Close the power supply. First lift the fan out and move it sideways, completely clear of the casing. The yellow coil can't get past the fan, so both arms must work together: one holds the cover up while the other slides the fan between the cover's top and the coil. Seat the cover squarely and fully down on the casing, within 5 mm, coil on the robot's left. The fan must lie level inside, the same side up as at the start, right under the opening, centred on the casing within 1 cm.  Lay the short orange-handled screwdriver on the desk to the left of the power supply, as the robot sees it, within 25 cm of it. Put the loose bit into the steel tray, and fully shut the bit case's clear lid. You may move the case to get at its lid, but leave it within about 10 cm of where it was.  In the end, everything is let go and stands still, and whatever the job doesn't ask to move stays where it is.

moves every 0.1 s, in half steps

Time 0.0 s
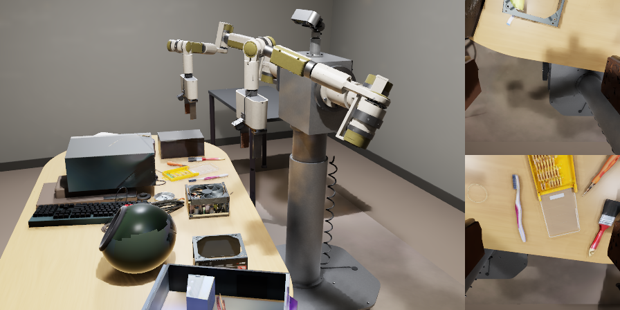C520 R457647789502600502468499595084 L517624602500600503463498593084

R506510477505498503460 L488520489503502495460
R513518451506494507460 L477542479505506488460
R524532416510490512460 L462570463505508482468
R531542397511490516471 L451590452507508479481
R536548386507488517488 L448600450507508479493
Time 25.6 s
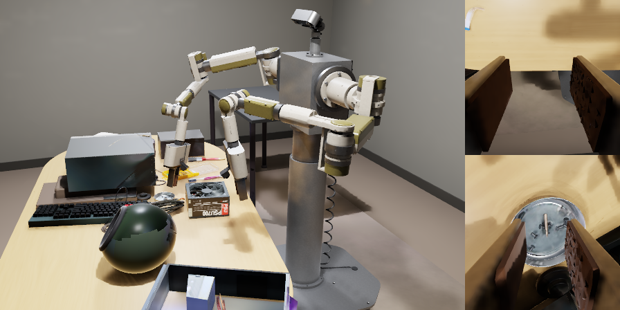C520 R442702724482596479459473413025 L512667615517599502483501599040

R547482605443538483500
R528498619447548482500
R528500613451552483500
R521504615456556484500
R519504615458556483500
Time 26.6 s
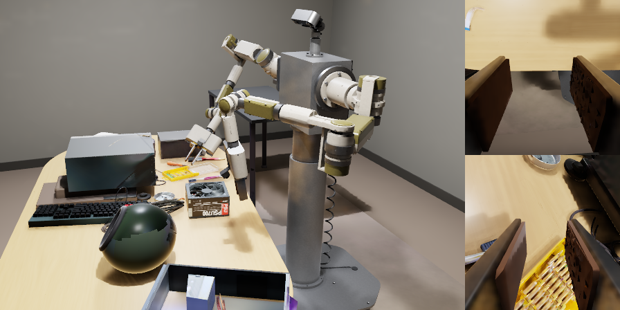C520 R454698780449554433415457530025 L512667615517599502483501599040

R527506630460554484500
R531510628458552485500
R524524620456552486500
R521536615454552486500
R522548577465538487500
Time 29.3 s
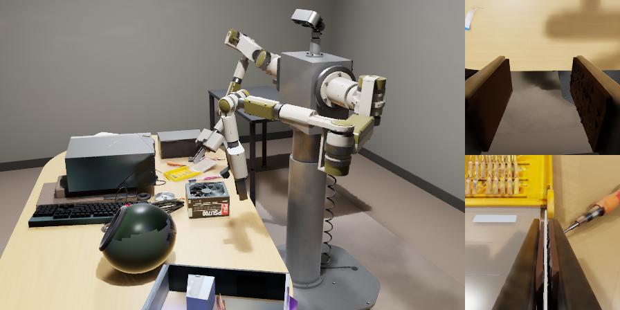C520 R456712815445570453436501576001 L512667615517599502483501599040

R479476500521496477499
R481478493520498475499
R483478490521498477499
R473474487522500481499
R481480485522502475499
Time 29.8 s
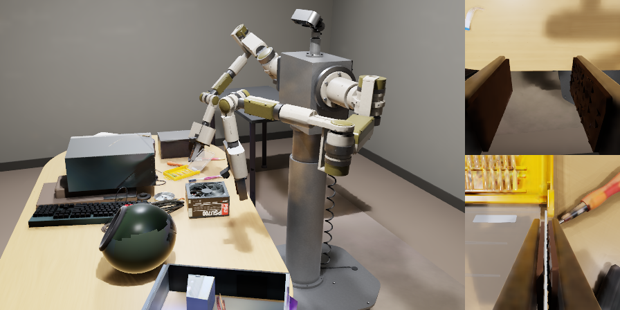C520 R454709816466590471436500577001 L512667615517599502483501599040

R479480479524502474499
R481482478523502472499
R481484476526502468499
R478486475529504464499
R476488474531502462499
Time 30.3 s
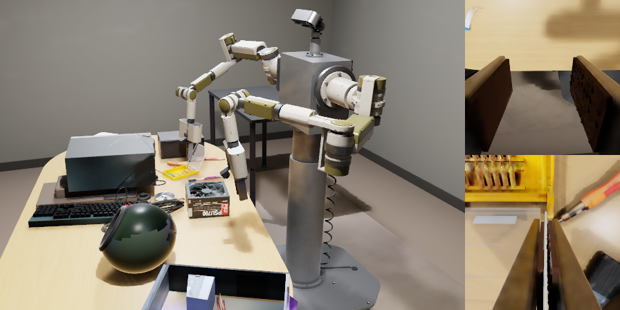C520 R451706813493600495439500579001 L512667615517599502483501599040

R478492473531502458499
R478496473531502458499
R478498469531502458499
R484500473524500466499
R489502476516500477499
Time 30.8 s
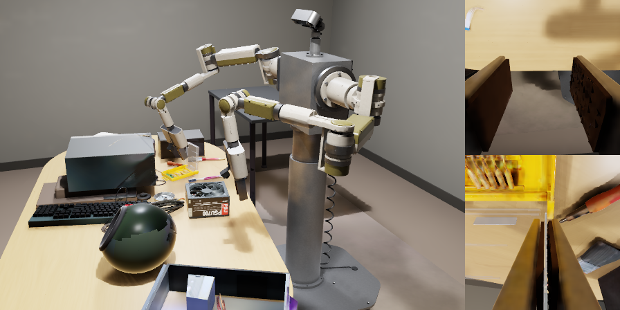C520 R446705808533591524441500580001 L512667615517599502483501599040

R498502486509500487499
R498502492
R499500498
hold
hold
hold
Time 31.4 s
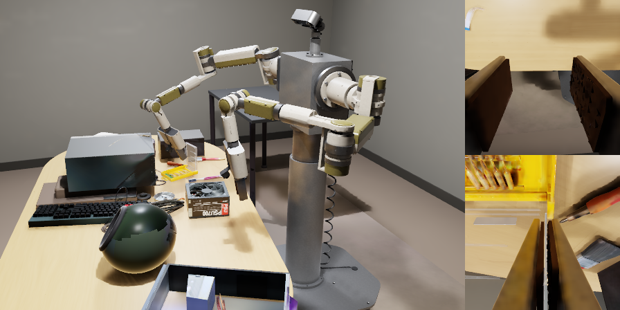C520 R445705807536589526441500581001 L512667615517599502483501599040

R500500500500500500514
R500500500500500500513
R500500500500500500505
hold
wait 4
R485470490495500506500
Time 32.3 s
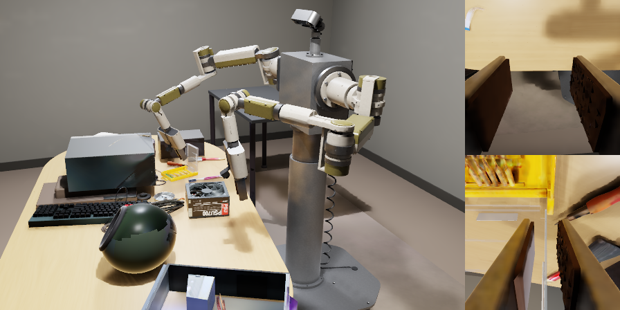C520 R445704806536590526441500581014 L512667615517599502483501599040

R469442478493500510500
R468408474489500518500
R474386474485500521500
R496402487487500518500
R521426494489500513500
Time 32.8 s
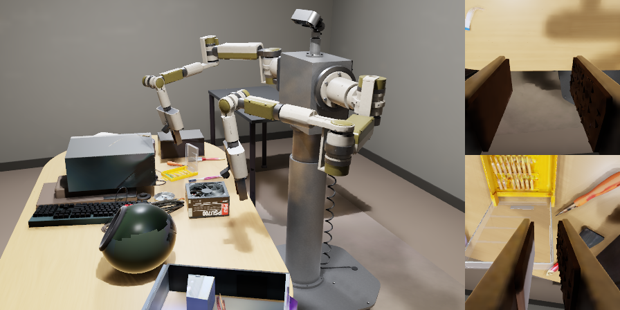C520 R440683801523596517440500580014 L512667615517599502483501599040

R567464516494500508500
R602492535497500505500
R597522534497500505500
R581544529
R548560515499502502500
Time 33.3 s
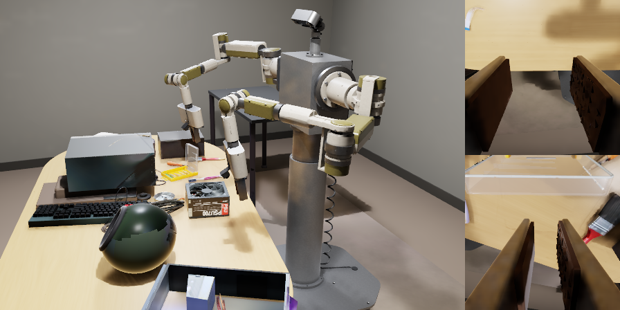C520 R462684806517598513440500580014 L512667615517599502483501599040

R519572501497500503500
R488550487
R466524475
R456500465499500502500
R453486461495500506500
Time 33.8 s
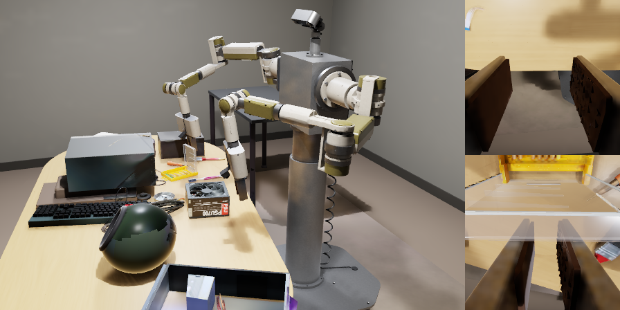C520 R457693801515598511441500580014 L512667615517599502483501599040

R447498459493500510500
R447516459493500510500
R454534463493500510500
R455546465489500513500
R466554475491500511500
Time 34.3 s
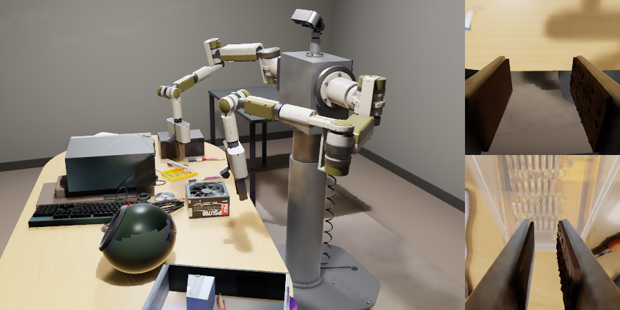C520 R443700791503600502441500581014 L512667615517599502483501599040

R473560479494500508500
R480562483
R486560487
R491548492
R498534494
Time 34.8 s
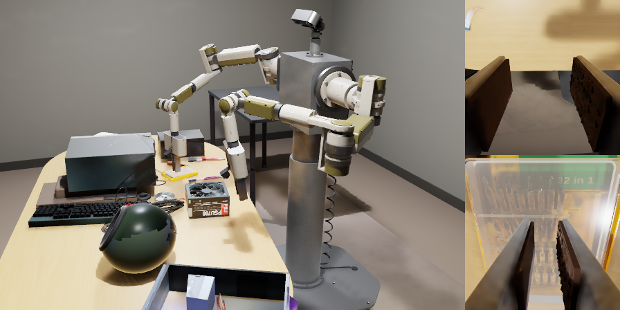C520 R438714788501600500441500581014 L512667615517599502483501599040

R501516498
R502504499
R500500500
R500500500
R498494499
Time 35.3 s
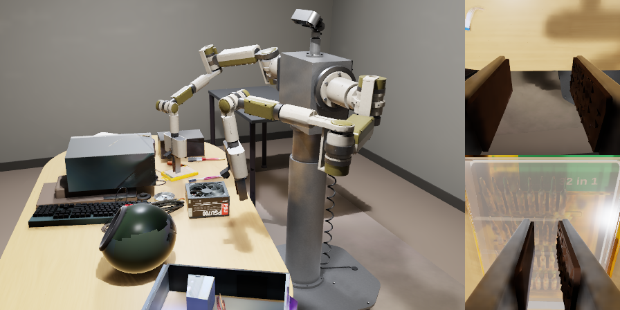C520 R438715788501600500441500581014 L512667615517599502483501599040

R500492500
hold
hold
hold
R500474500
R500448500
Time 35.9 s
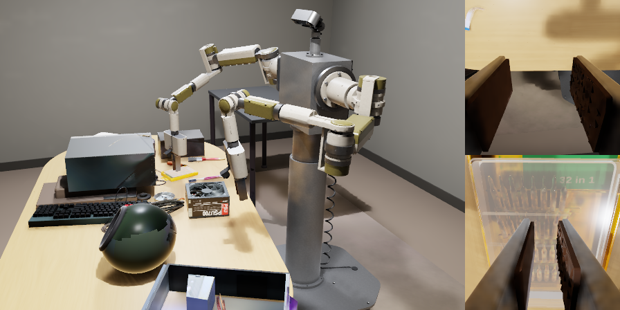C520 R439711788501600500440500580014 L512667615517599502483501599040

R496454514502514506527
R491474527501528512527
R490478551502544520508
R487478570503558524500
R487492577501558525500
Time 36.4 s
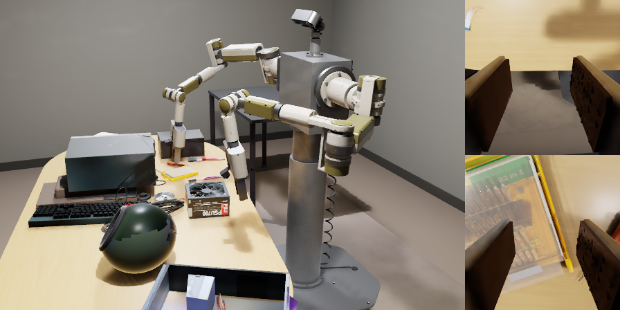C520 R436703799486599505476492597041 L512667615517599502483501599040

R487506577498560528500
R490514580496560528500
R490516580493558527500
R492512565493546521500
R497510547494532514500
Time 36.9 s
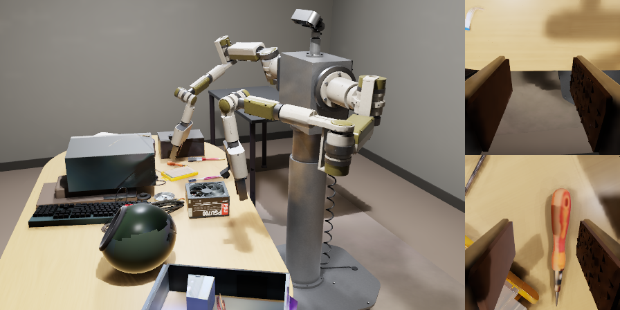C520 R432706817466593512528498596041 L512667615517599502483501599040

R499506525498516507500
R503502510
hold
hold
hold
R495522504500496500490
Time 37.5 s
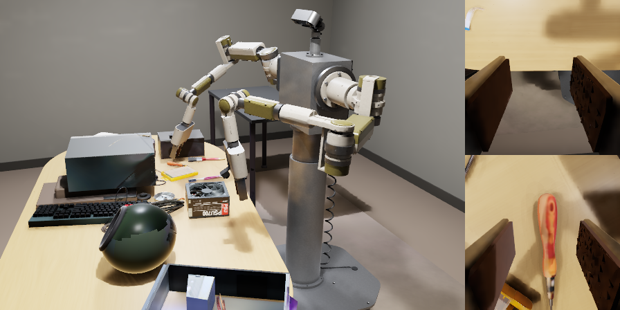C520 R432707820465593512532499595038 L512667615517599502483501599040

R490542507500492500490
R492544509500496500492
R492538507500498500495
R491532505
R491530505
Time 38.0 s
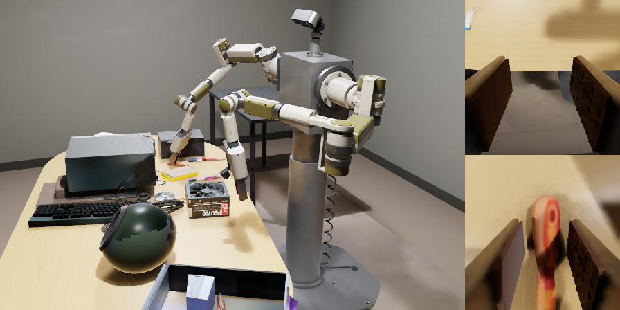C520 R429716821464593511529499596028 L512667615517599502483501599040

R496516501500500500471
R500504500500500500471
R500500500500500500483
R500500500500500500483
R500500500500500500483
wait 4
R500476500
R500450500
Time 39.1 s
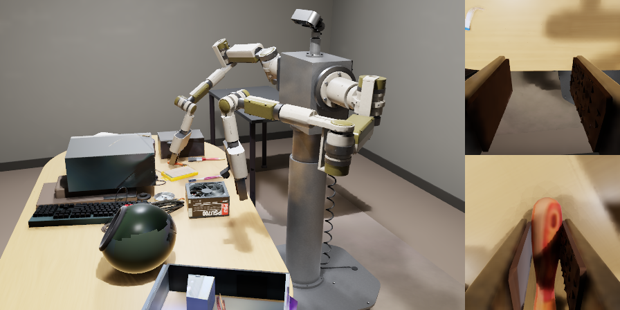C520 R429715821465593511528499596017 L512667615517599502483501599040

R503442480500494500490
R506444465499490498490
R527438436501482496490
R547428411502472493490
R563444392501466489490
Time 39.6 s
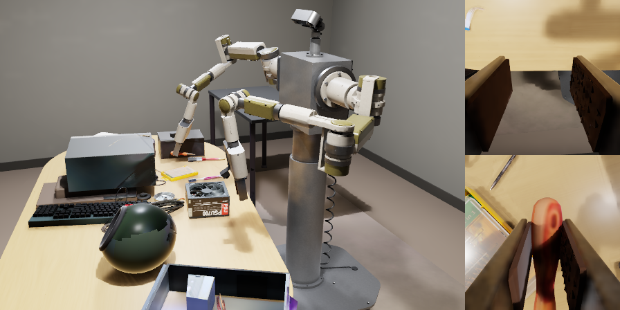C520 R437699806468595507512497599017 L512667615517599502483501599040

R570464388499464488490
R575476385499460488490
R574478381499458488490
R571480379499456490490
R570478376498454492490
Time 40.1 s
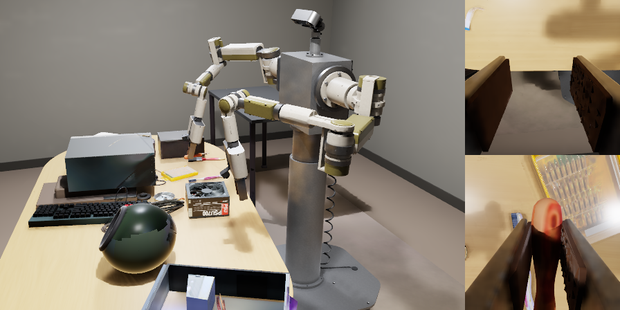C520 R457692775478598496473498596017 L512667615517599502483501599040

R570480374496454495490
R566482375497454497490
R565486371496454499490
R562490370494456500490
R558494369494458500490
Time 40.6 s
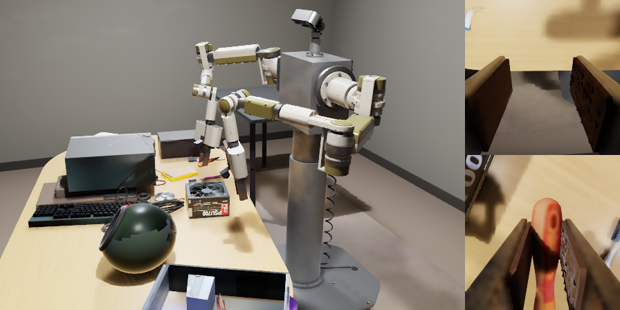C520 R472689745484598485439502579017 L512667615517599502483501599040

R552498369492460502490
R551498367492462502490
R549500367493464504490
R550500365491466505490
R551498367491468505490
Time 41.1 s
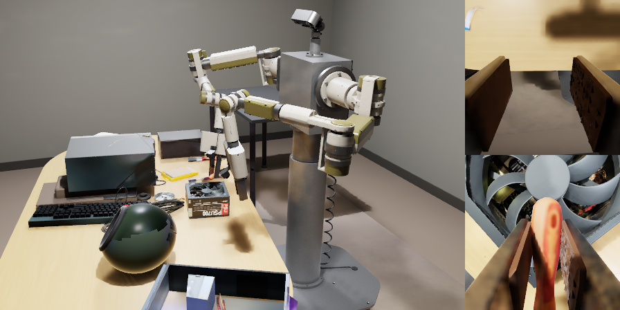C520 R486688706489595472414505551017 L512667615517599502483501599040

R552498369490468507490
R553498366490470509490
R552500369490474509490
R555500365490474507490
R551518375492476507490
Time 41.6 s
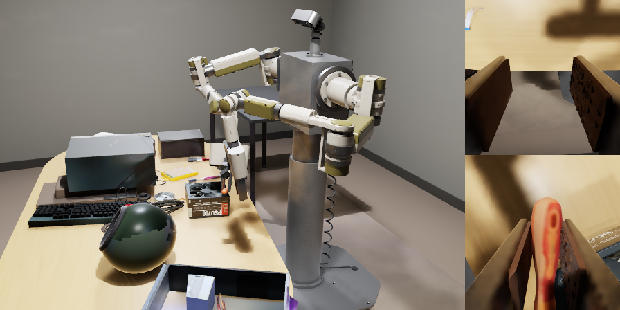C520 R498689671490591460404501526017 L512667615517599502483501599040

R553536381493480506490
R538574408501488502490
R531604433508492498490
R520596467510498497490
R517576487510500497490
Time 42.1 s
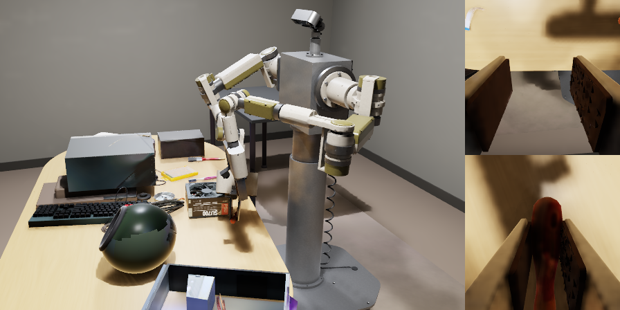C520 R505707653492592462402499518017 L512667615517599502483501599040

R507552496
R506534498
R502526501
R502526501
R502516499
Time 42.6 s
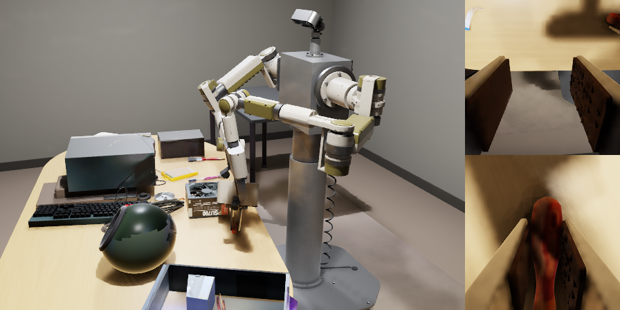C520 R506718652493593464402499518017 L512667615517599502483501599040

hold
hold
hold
R500500500500500500517
R500500500500500500517
R500500500500500500508
